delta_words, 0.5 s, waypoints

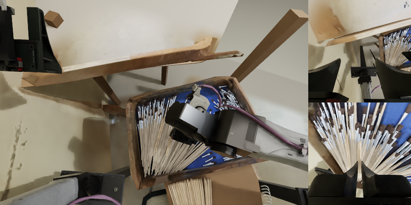R 52 519 75, -29 91 30, 90 37 -25, 8. L -257 258 180, 4 88 48, 100 0 -8, 87. Camera 577, -3 94 34, 100 3 0

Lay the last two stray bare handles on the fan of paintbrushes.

R left 13 away 14 cw 1 tipleft 3 close 8 L right 0
